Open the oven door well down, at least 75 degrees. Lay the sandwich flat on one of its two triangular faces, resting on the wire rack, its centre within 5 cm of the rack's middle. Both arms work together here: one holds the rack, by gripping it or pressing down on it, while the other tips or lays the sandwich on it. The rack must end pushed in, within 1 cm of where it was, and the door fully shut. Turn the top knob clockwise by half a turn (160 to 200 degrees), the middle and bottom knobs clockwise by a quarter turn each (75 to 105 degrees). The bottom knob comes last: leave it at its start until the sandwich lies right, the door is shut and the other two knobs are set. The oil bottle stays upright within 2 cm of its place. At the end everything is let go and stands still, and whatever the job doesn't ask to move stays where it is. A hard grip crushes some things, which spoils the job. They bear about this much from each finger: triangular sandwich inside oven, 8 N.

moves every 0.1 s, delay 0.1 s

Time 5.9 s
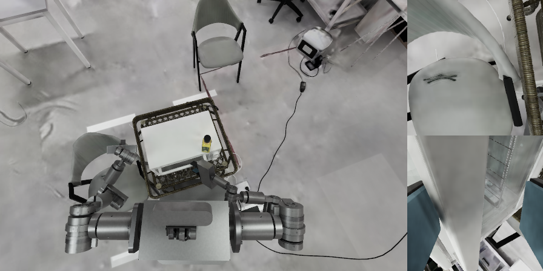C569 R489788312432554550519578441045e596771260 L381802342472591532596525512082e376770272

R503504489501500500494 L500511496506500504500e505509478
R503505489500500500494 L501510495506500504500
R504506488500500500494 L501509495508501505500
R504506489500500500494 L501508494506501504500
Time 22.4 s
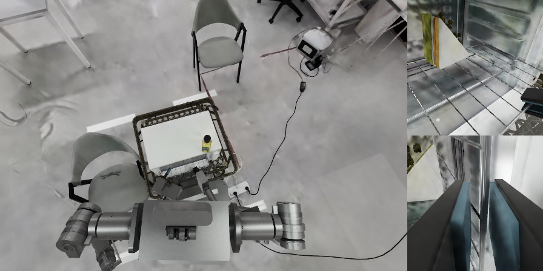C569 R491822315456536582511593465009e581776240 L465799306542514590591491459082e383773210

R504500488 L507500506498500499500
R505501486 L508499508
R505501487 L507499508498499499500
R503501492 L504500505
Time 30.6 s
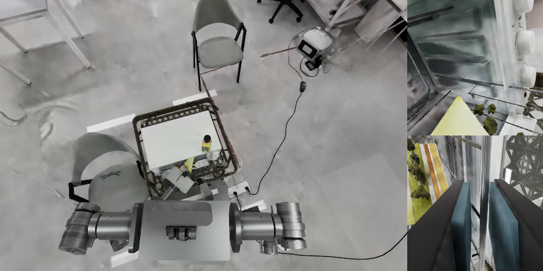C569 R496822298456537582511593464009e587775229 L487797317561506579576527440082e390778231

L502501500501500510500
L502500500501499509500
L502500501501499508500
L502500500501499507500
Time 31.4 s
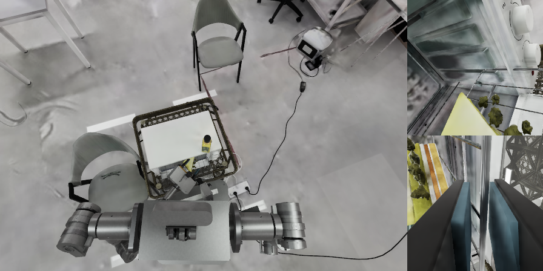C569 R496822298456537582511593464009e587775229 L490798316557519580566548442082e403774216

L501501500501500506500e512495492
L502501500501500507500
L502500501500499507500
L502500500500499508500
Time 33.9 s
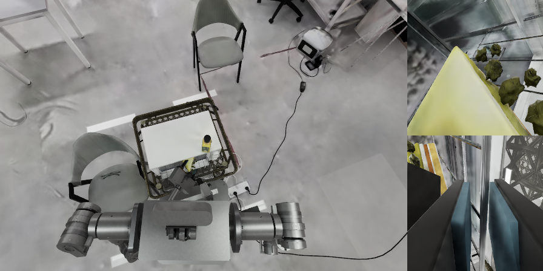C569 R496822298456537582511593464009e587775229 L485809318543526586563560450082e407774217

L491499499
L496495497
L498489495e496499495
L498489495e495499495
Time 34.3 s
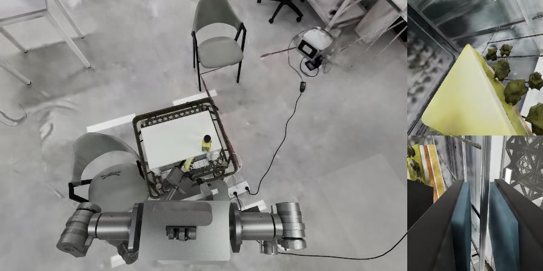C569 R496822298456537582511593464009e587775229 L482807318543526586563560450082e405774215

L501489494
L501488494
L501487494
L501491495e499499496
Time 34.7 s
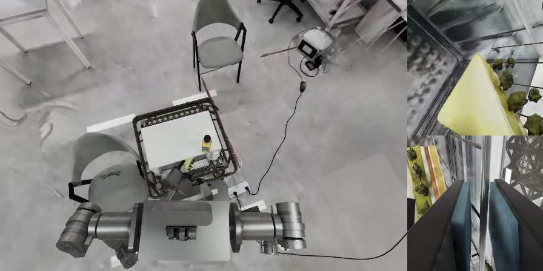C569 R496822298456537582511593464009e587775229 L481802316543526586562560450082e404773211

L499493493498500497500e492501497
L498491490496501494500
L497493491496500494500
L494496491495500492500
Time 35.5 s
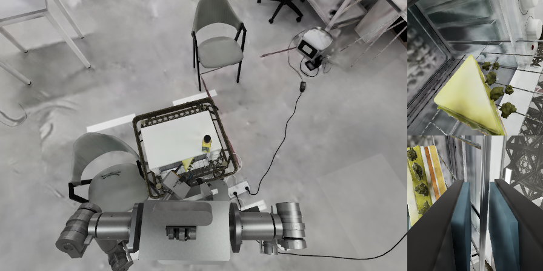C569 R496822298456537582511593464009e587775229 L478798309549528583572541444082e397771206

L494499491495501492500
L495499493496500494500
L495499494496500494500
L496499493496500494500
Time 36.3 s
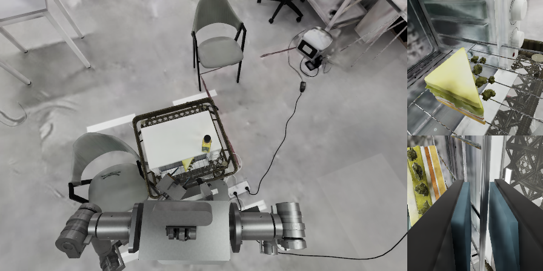C569 R496822298456537582511593464009e587775229 L475796303555528579577518439082e389770203

L498499497498500497500
L498499497498500497500
L498500497498500497500
L498499498499500497500
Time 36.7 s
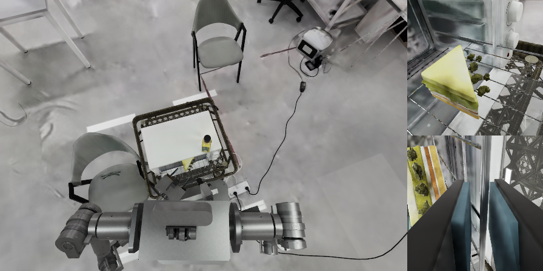C569 R496822298456537582511593464009e587775229 L474796301557529577578513438082e387769202

L498500498499500498500
L498500498499500498500
L498499498499500498500
L499500498499500499500
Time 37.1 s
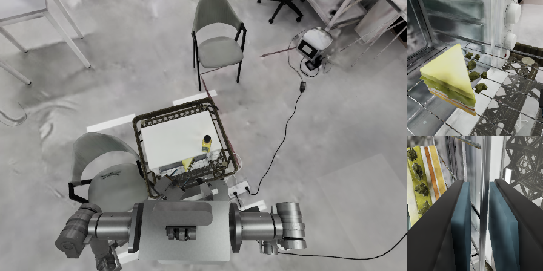C569 R496822298456537582511593464009e587775229 L473796300558528577578509438082e385769202

L499500498498500498500
L499500498
L498499498499500498500
L498499498
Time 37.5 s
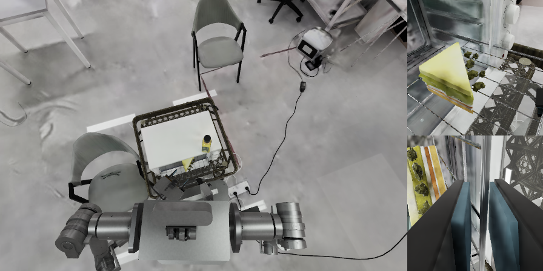C569 R496822298456537582511593464009e587775229 L473796300558528576578506438082e384769202

L498500498499500498500
L499500498
L499500498499500498500
L499500498
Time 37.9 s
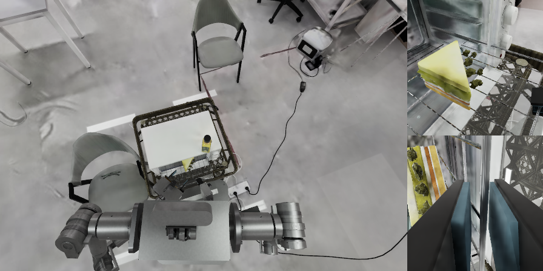C569 R496822298456537582511593464009e587775229 L472796298559528576578502438082e383769202

hold
hold
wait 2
R498500506 L496499497
R496500512 L491500494500501499500
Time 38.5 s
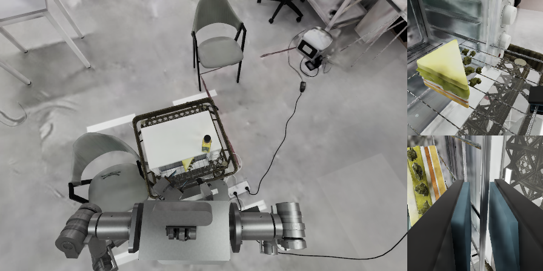C569 R496822298456537582511593464009e587775229 L471796298560528575578501438082e381769202

R495500513 L490500492501501499500
R496500511 L492500493
R497500512 L492500493501501499500
R496500513 L490501493e477499510
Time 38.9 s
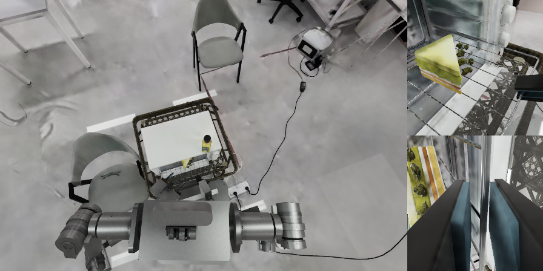C569 R494822302456537582511593464009e585775232 L467796295560526575578500437082e373768204

R496499514 L490501492502501499500
R496499512 L493500493
R496500512 L493501493e488496501
R496500513 L491500492501500499500
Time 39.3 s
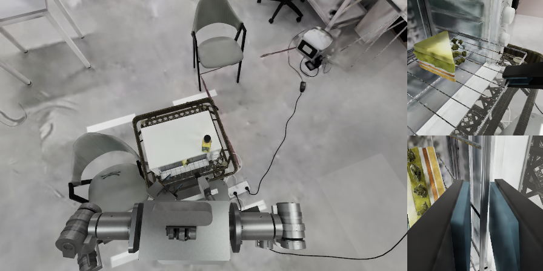C569 R493822308456537582511593464009e583776235 L464796292561524575577500437082e364767209

R496499514 L490500491
R496499511 L492501493502501500500
R496500511 L492501493
R496500513 L491500492501500499500e489494499
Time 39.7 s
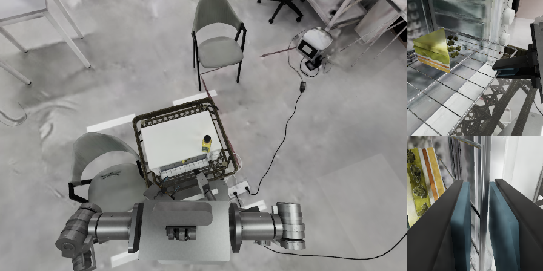C569 R491822313456537582511593464009e582776239 L460796290562522576577501437082e359766210

R496499514 L490500492501500499500
R497499512 L491501494
R496500512 L492501493501501499500
R495500513 L491500492
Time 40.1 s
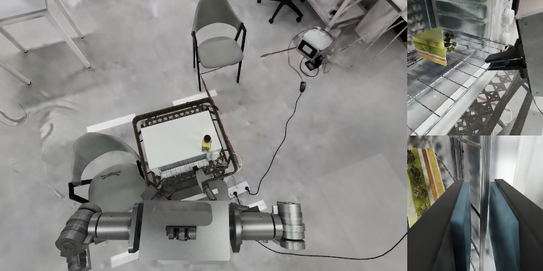C569 R490822318456537582512593464009e580776242 L456796287562520576578501437082e354764211

R496500514 L490501492502501499500e491493498
R497499512 L492501493e494494496
R496499512 L491501493
R495500513 L490500493501500499500
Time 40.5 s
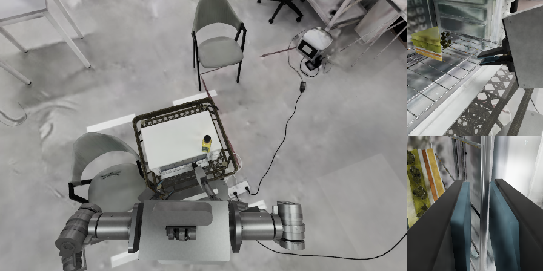C569 R488822323456537582512593464009e577775246 L452796284563517576577501436082e350761211

R496500513 L490501492
R497499511 L492501493
R496499512 L492500493501500499500
R495499513 L491500492502501499500
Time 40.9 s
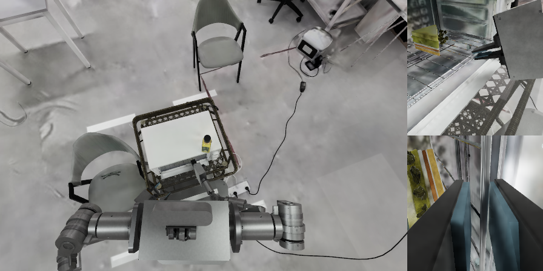C569 R487822328456537582512593464009e575775249 L448796281563515576577501436082e347759212

R495499514 L491501492
R496500512 L492501493501500499500e495495497
R498500506500500500514 L492500493e496495497
R500499501500500500511 L491501494501500500500
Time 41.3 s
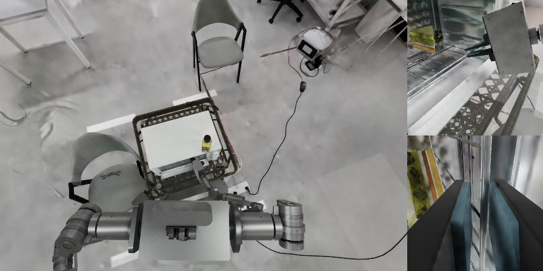C569 R485822333456537582511593464012e573774253 L445796278564513576577501436082e344757213

R500499500501500500516 L491501493501501499500
R500500500501500500510 L491500492
R502498496 L491500492501500500500
R504496492e509501498 L492501493502500499500
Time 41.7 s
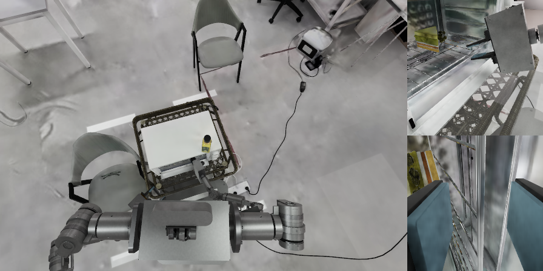C569 R485823333456537582511593464031e573774253 L440796276564511576577501436082e341755213

R504496491e510501498 L493501494
R504496492 L493501494
R504496493 L494500495
R504498493 L495500495501501499500
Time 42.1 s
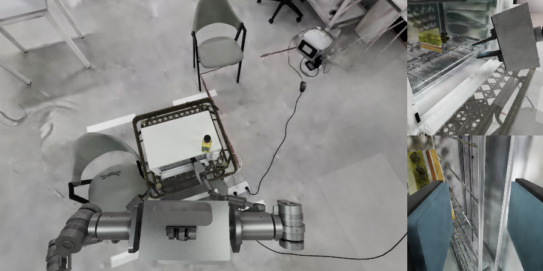C569 R487821330456537582511593464031e576774251 L437796273564509576577501436082e339754214

R503499496 L496500497
R502498497 L497501497
R502497496 L497500497
R502498495 L496500497
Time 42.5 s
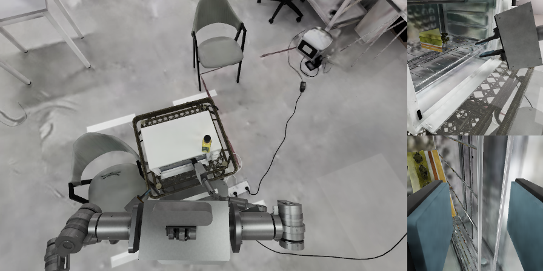C569 R488820328456537582511593464031e578775250 L436796272565508576576501435082e338753214

R502498496 L496500497
R502498496 L497500497501500500500
R502498497 L498500497
R502499497 L498501498
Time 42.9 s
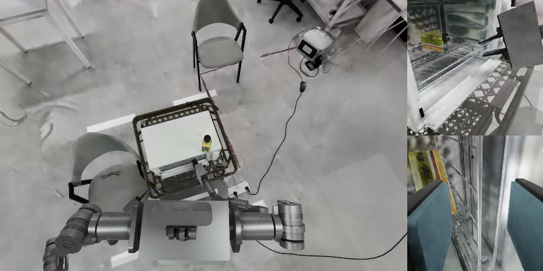C569 R489819326456537582511593464031e579775248 L434796271565507576576501435082e337752214

R502499497 L497501498
R501499497 L497500498
R501499498 L498500498
R501499498 L499500498500500499500
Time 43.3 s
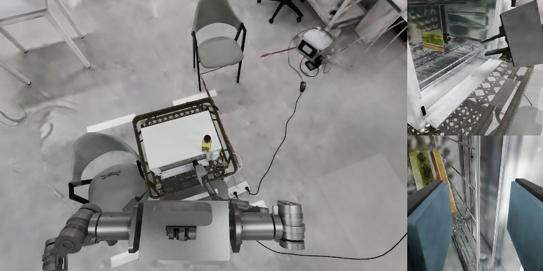C569 R490819325456537582511593464031e580775247 L433796270565507576576501435082e337752214

R501499498 L499500498e499502505
R501499498 L498500499
R501498498 L498500499
R501498498 L499500498
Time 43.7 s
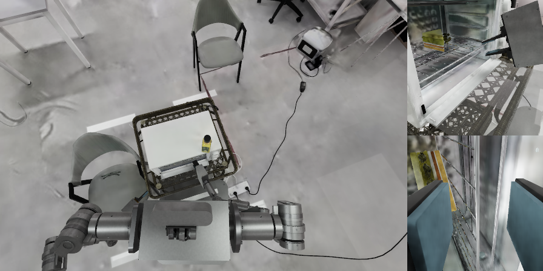C569 R490819324456537582511593464031e581775246 L433796269565507576576501435082e336752215

R501499498 L499500498
L498500499
R501499498 L498501499501500500500
R501498498 L498501498
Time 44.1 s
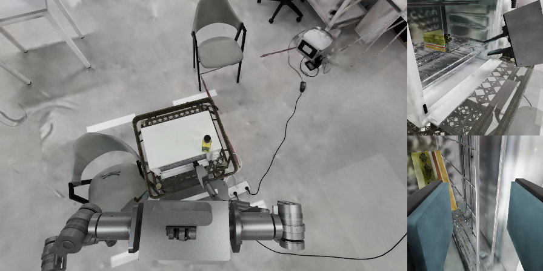C569 R491818323456537582511593464031e581775246 L432796269565506576576501435082e336752216

hold
hold
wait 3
R502501494500499500500e506500499
R507503477501495500500e519500497
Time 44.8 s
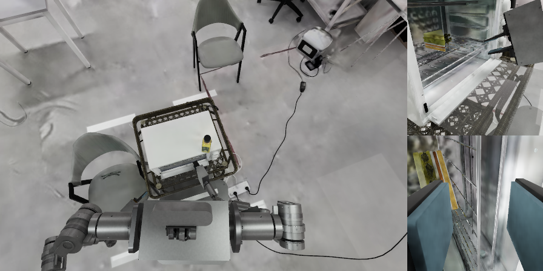C569 R491818323456537582511593464031e583775245 L431796268565506576576502435082e336752216

R514507455502491501500e537498493
R523511434500487502500e549495490
R529513417496485503500e557490489
R535512409493486504500e556486488
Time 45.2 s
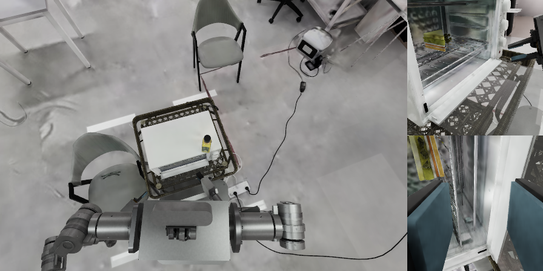C569 R497820301443535574513593466031e598774242 L431796268565506576576502435082e336752216

R536508412491487504500e551483488
R533503427490490503500e541484490
R523501455493495502500e525489494
R509500483497498501500e509496498
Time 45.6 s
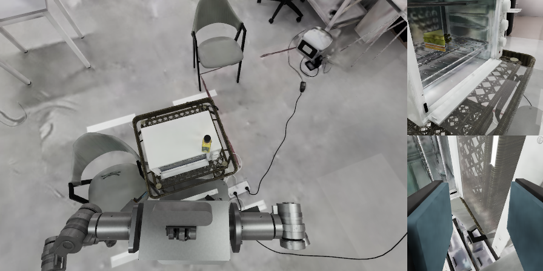C569 R510823267430539559514589457031e616768238 L431796268565506576576502435082e336752216

R502501497
hold
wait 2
R499506499e496502501
R498523497499500499500e487506505
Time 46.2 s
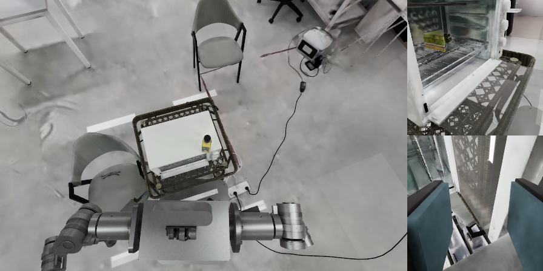C569 R511823265429540558514589456031e617767238 L431796268565506576576502435082e336752216

R498539496498500499500e477510509
R498545500e471512512
R497541506501500500500e469511513
R497531509503500500500e472509511
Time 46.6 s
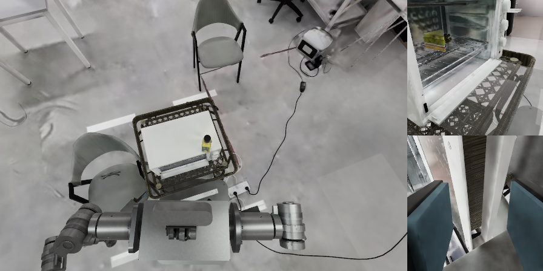C569 R511839264430542557514588454031e610771241 L431796268565506576576502435082e336752216

R497517508e482505507
R498506504e493502503
hold
hold
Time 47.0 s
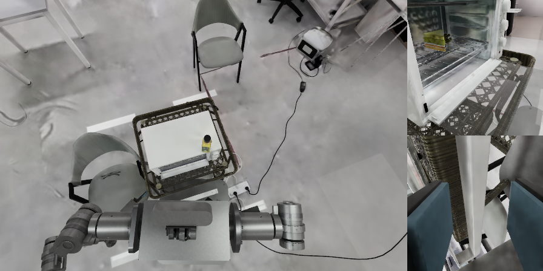C569 R510846267429540558514589456031e603773244 L431796268565506576576502435082e336752216

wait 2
R495501503
R491502507
R490501507
R490503507
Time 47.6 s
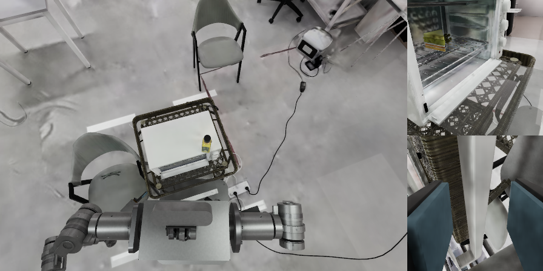C569 R508846268429540558514589456031e601773245 L431796268565506576576502435082e336752216

R490505508
R489505509
R492503506
R492503506500499501495
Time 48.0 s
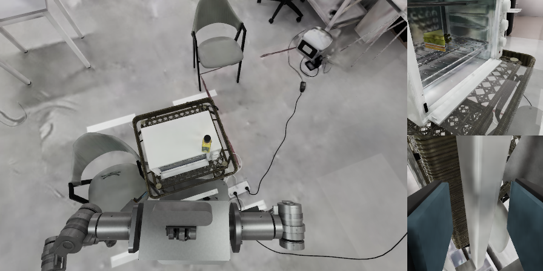C569 R504848272429540558514589456031e596774246 L431796268565506576576502435082e336752216

R491505507500499501495
R490505508
R493497504
R497489501499500499500
